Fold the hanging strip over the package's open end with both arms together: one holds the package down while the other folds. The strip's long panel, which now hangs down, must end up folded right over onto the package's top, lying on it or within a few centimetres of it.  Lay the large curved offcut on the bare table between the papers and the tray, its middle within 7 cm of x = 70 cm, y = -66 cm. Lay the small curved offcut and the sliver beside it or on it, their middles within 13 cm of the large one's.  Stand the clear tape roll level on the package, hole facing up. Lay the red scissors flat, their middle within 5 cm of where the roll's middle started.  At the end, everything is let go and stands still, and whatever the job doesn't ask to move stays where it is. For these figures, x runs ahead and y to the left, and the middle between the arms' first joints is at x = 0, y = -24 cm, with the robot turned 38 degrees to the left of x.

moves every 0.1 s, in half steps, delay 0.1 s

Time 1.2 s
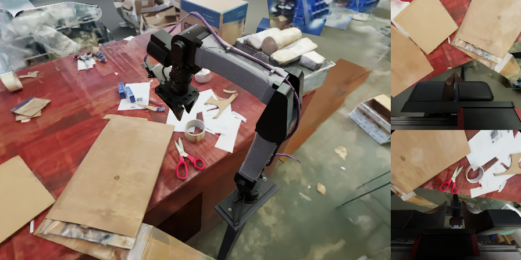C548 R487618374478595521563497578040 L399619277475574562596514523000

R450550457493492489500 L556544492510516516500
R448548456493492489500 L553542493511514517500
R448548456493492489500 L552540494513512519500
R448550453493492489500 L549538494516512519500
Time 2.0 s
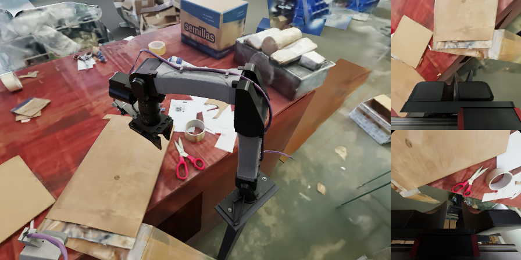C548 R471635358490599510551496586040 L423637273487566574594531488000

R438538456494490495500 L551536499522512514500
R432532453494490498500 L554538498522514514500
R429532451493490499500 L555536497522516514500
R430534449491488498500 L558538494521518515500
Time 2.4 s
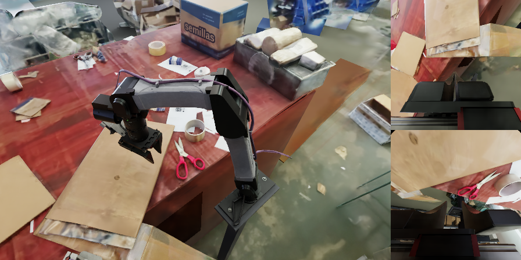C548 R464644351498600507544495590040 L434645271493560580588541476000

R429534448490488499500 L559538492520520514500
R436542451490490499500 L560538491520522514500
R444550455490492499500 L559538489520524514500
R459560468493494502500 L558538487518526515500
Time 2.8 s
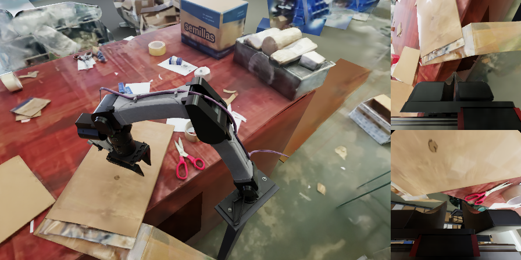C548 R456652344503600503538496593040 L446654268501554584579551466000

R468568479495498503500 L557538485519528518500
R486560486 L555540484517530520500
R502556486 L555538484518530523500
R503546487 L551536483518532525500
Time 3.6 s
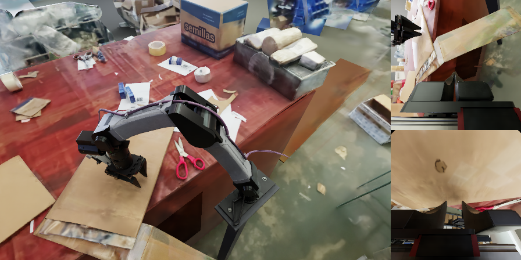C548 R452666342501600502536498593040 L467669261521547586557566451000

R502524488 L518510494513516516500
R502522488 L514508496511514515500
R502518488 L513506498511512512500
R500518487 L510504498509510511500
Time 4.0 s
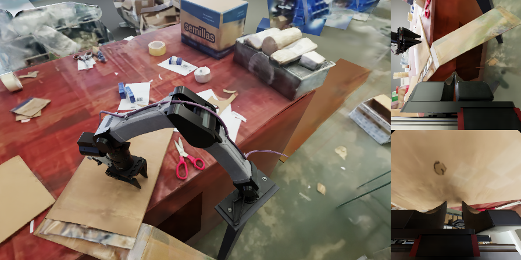C548 R452668342501600502537498593040 L470672260525545586550570449000

R500518487 L504500498508508509500
R502524488 L502496501508504506500
R500530487 L500496503507502504500
R502534488 L500496503506502502500
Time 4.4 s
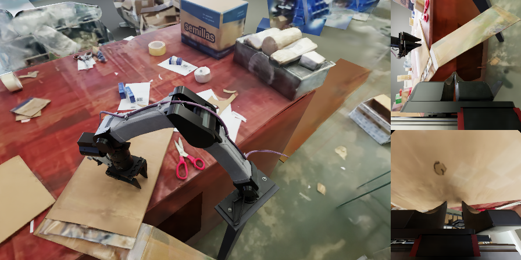C548 R452668342501600502537498593040 L471673259527545585545573448000

R502532488 L502494501506502502500
R502532488 L499494502506502502500
R502532488 L499496502
R502530488
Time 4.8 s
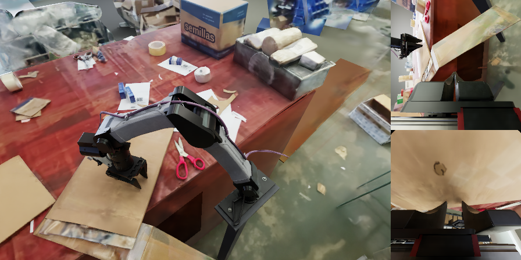C548 R452668342501600501537498593040 L472673259527544586544574449000

R502530488
R502530488
R502530488
R502530488
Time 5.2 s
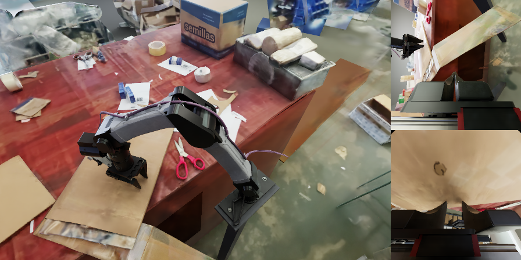C548 R452668342501600501537498593040 L471672260527543586543575450000

R502532488 L503514503505504512500
R502532488 L503528505511508525500
R502530488 L504540508517514538500
R502530488 L507538511520516541500
R502532488 L508536512522518545500
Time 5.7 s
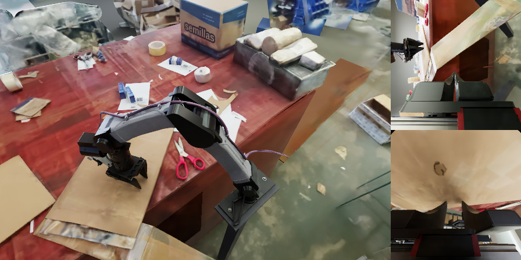C548 R452668342501600501537498593040 L472677260526541587535580452000

R502530488 L507534514524518549500
R502530488 L510534513524518549500
R502530488 L515534513524518549500
R502532488 L521534512525518548500
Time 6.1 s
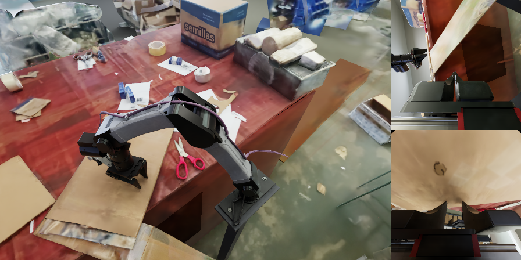C548 R452668342501600501537498593040 L472686262525537590508591460000

R502532488 L521534515525518548500
R502532488 L523528532525516550500
R502530488 L524524546527516552500
R502530488 L524510568524512552500
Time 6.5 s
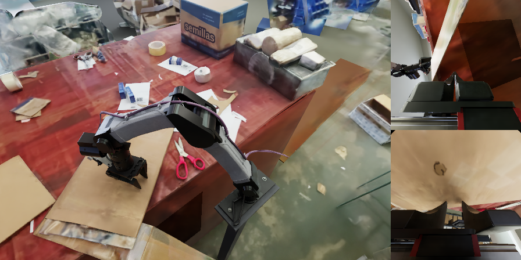C548 R452668342501600501537498593040 L475693264528531591491595470000

R502530488 L519502579523510556500
R502530488 L531482568518510547500
R502530488 L544470550512510536500
R502530488 L556452524506510515500
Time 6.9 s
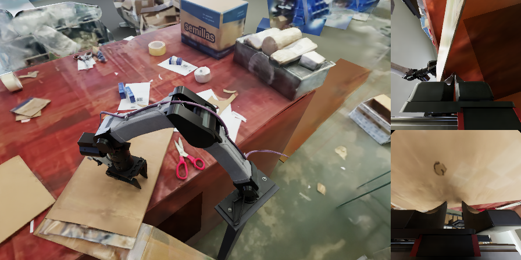C548 R452668342501600501537498593040 L477692276524524594474595483000

R502532488 L563434509501506496500
R502530488 L564416502498502477500
R502530488 L558408499496498465500
R502530488 L544406501492496459500
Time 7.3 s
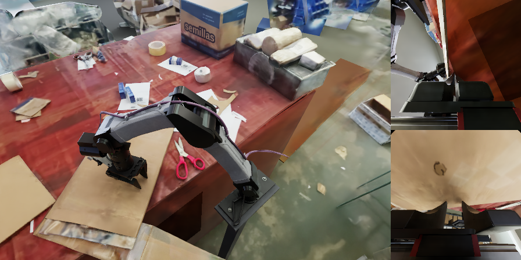C548 R452668342501600501537498593040 L483683277524523594468593485000

R502530488 L533404499491494455500
R502532488 L520404501489494451500
R502532488 L509406502489494448500
R502530488 L496410505486492449500
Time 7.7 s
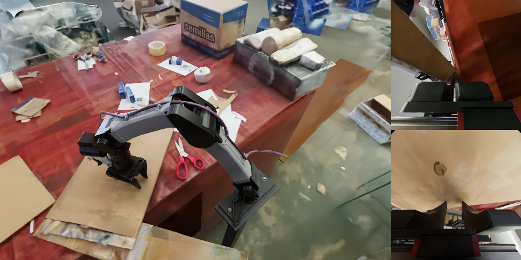C548 R451668342501600501537498593040 L486668277525522594483597482000

R502530488 L485414508483490446500
R502532488 L477420512479490441500
R502532488 L469426515478488437500
R502530488 L456438521475486437500
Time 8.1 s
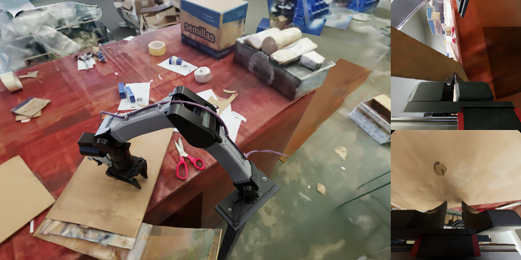C548 R451668342501600501537498593040 L482654277525523594503597475000

R502530488 L452446522474484438500
R502532488 L447458523471482439500
R502530488 L445466524471482439500
R502530488 L442476525469482440500
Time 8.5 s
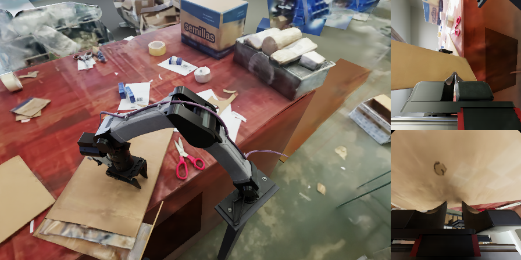C548 R451668342501600501537498593040 L471645281521528594528590466000

R502532488 L441486523468482442500
R502532488 L441500523466482448500
R502530488 L442508525465482449500
R502530488 L448518524462482452500
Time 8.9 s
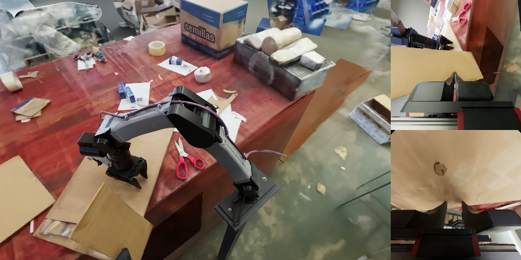C548 R451668342501600501537498593040 L457642286515537592553575461000

R502532488 L455522525461484454500
R502530488 L465528526459484455500
R502532488 L472528526462486455500
R502532488 L483528530462486455500
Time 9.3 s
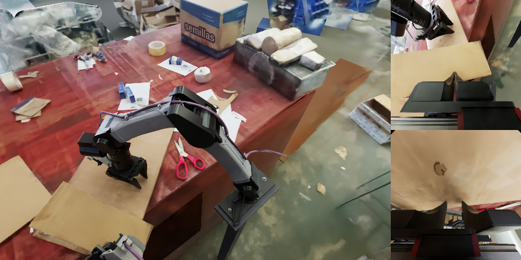C548 R451668342501600501537498593040 L445647290507551586568560458000

R502530488 L488532532462486458500
R502530488 L497532531467486462500
R502530488 L504532527472490465500
R502530488 L511518525480494470500
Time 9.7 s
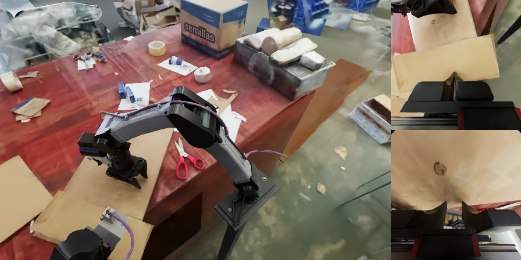C548 R451668342501600501537498593040 L435658295503569573582540459000

R502532488 L515502529489496473500
R502530488 L515496529494496476500
R502530488 L514496527497496479500
R502532488 L513492524498498480500
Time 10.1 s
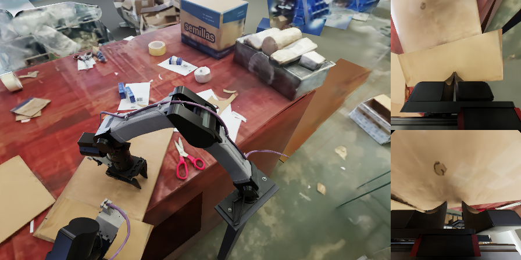C548 R451668342501600501537498593040 L434664296504576565586531459000

R502530488 L512490523499498483500
R502530488 L512490523500498484500
R502532488 L509492523500498487500
R502532488 L509492523500498487500
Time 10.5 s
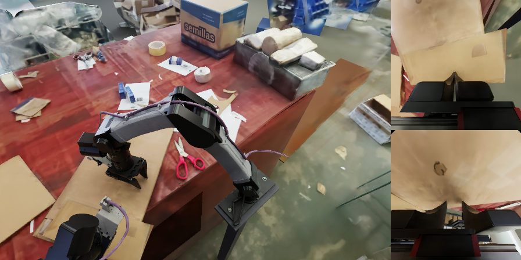C548 R451668342501600501537498593040 L433666297505578563587527460000

R502530488 L508492522500498487500
R503530490 L509488521500498487500
R503530490 L510488516500500487500
R503532490 L510490513501500490500
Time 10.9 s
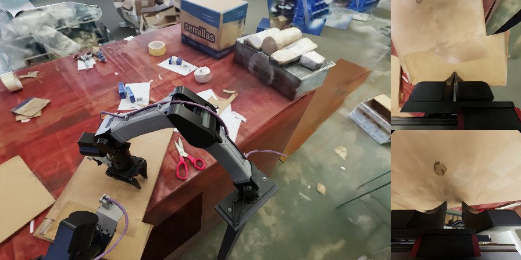C548 R451668342500600501537499593040 L433667298505578563588526461000

R503530490 L510488513501500490500
R503530490 L510488513501500490500
R503532490 L510488513501500490500
R503530490 L510488513501500490500
R503530490 L510488513501500490500
R502506488 L509462511501500490500
R502480488 L508436509501500490500
R502454491 L506414500503500490540
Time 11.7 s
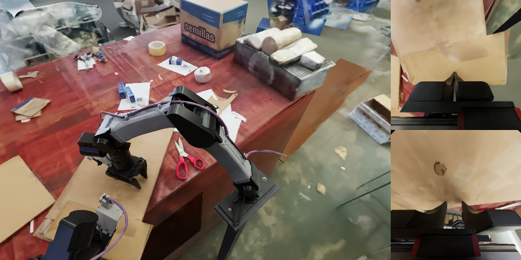C548 R452668342501600501537498593040 L432666297504580560588525460000

R495432493 L507394501512500486540
R491428511501502511500 L506394490514500486540
R501430527501504517500 L504402477512500486540
R519438545501504517500 L500408469510500488540
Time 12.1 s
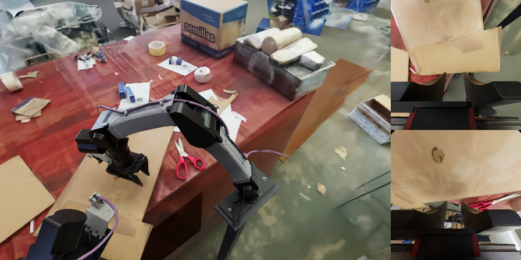C548 R454662342506600501537497593040 L430656292504580559588525460055

R535446561503506515500 L502408467512500486523
R548462567501506511500 L503412469512500486506
R552474565502504510500 L506416471512500486500
R548476564504504511500 L512438486509500486500
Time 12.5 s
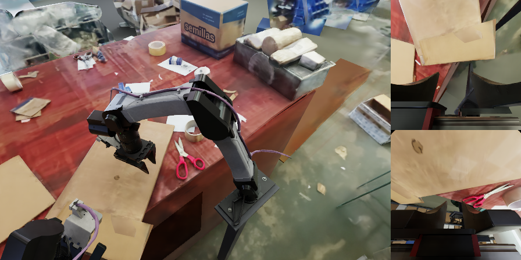C548 R460655349501600501541498591040 L428647285504580560588525460087

R546472563504502511500 L513454500508500488500
R545472564504502511500 L512468505506500490500
R547476566505502512500 L513472503506500490500
R548480567505502512500 L513472503506500490500
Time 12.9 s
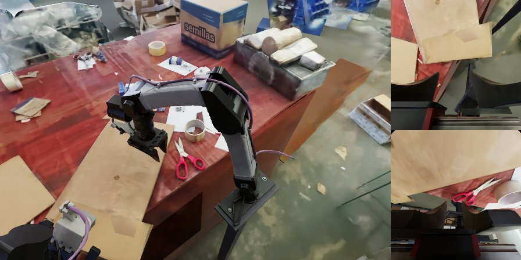C548 R469653361498600502546499589040 L428642283506579562589524461087

R549482565504502511500 L513474503505500491500
R548484564504502511500 L510478503504502493500
R548486564505500510500 L509486502502502494500
R549488563505500510500 L506494500
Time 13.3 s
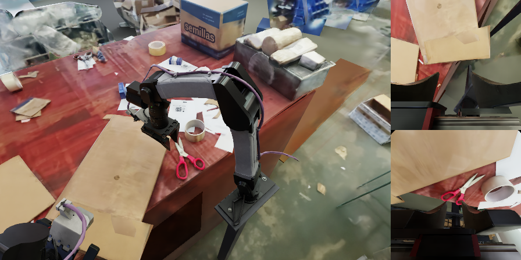C548 R478652372495600505551499586040 L428639283507577563589523462087

R548490561504500511500
R532490540504498511500
R526492535502496510500
R523492532502496510500
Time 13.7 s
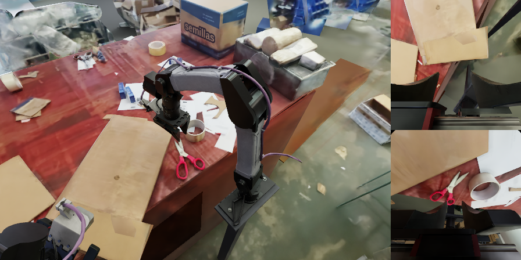C548 R485652381493600507554498584040 L429639283508578563589522461087

R526494535502500510500
R519492527504498508500
R514492520504498508500
R510490519502498510500
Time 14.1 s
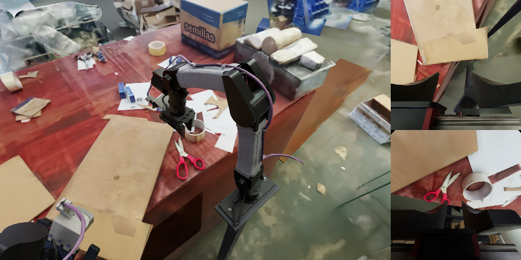C548 R489652386492599507555499584040 L429639283509578563589522461087

R511490517502498510500
R510490516504498508500
R508490515504498508500
R508492515504498508500
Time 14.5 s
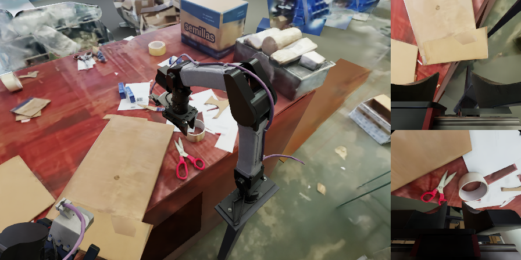C548 R491653389491599507555499583040 L429639283509577563589522461087

R510492516504500508500
R507490511502498507500
R502488507502498507500
R497488503502498507500
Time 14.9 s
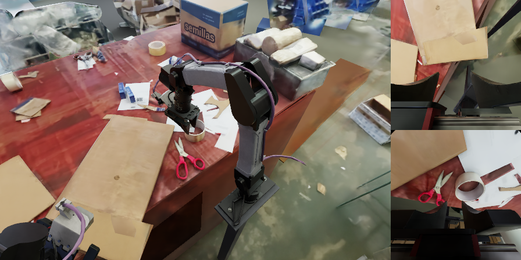C548 R493653391490599508556499583040 L429639283509577563589522461087

R497488503502498507500
R497488503502498507500
R497488503502498507500
R497490503502500507500
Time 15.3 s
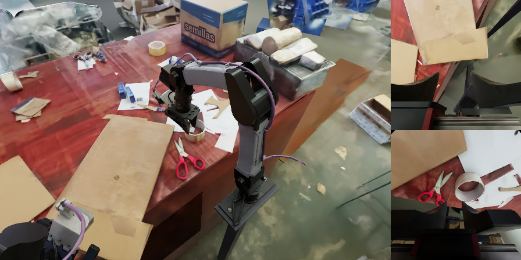C548 R493653391490599508555499583040 L429639283509577563589522461087

R499494502
hold
hold
hold
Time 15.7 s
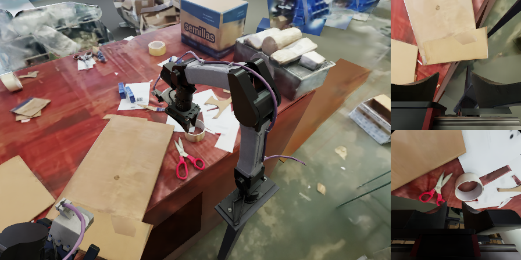C548 R493651391487599509555500583040 L429639283509577563589522461087

hold
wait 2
R502522504
R502544507
R506556502
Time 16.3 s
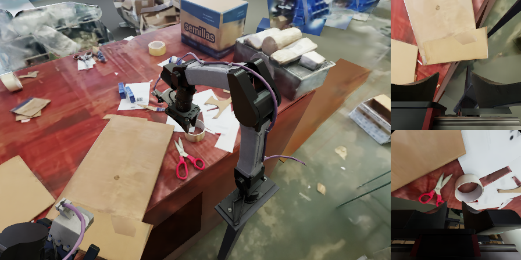C548 R492653392486598510555500583040 L429639283509577563589522461087

R507556498
R505556494494498495500
R504558495494498495500
R505546494494498495500
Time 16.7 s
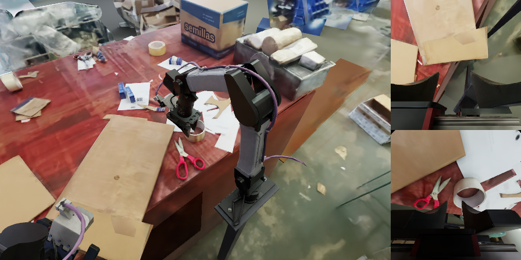C548 R493660393484598512555499583040 L429639283509577563589522461087

R505530494494500495500
R504518495494500495500
R501516498495500496500
R501516498495500496500
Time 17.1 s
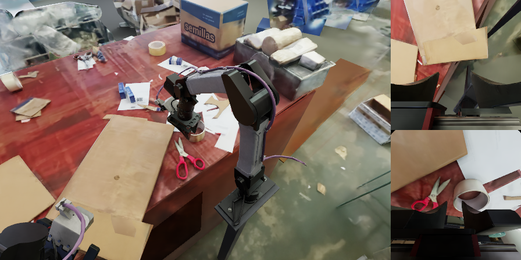C548 R493663392485598511555499583040 L429639283509577563589522461087

R501516498495500496500
R501512498495500496460
R500506500498500499460
R499500502500500500482
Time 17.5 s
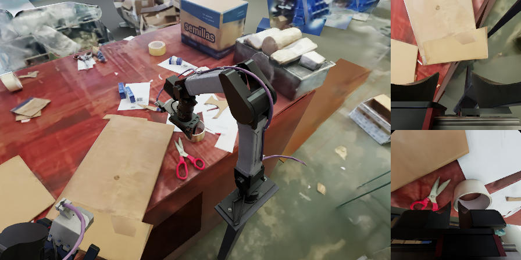C548 R493665392487599509555500583018 L429639283509577563589522461087

R498500499500500500494
R498500499500500500494
R498500499500500500494
R498476499
R498452499
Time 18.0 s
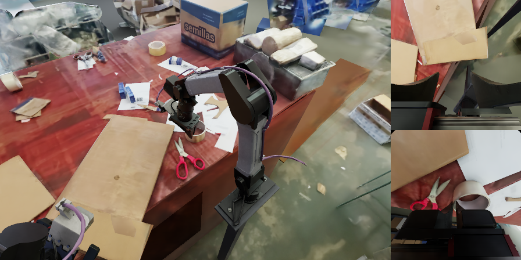C548 R493665392487599509555500584007 L429639283509577563589522461087

R495426503
R486408517508500506494
R481424523511500509494
R483446520512500510494
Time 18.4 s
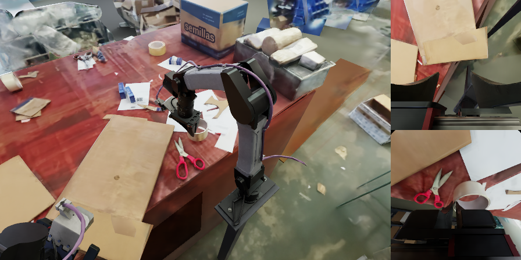C548 R495659389491600503555502584006 L429639283509577563589522461087

R488462514511500509494
R491466511510500506494
R491466511510500506494
R491466511510500506494
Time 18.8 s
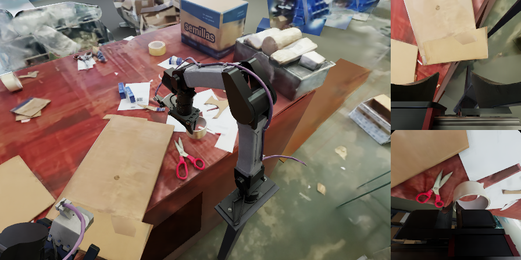C548 R494657390490599504555502584006 L429639283509577563589522461087

R491470511510500506494
R494480508507500504494
R497492503
hold
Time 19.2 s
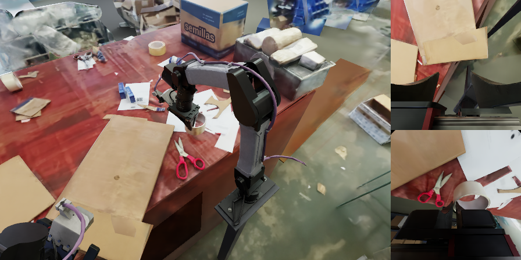C548 R493653392486599508555500584006 L429639283509577563589522461087

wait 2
R475494492
R449486486
R425484481
R418494476
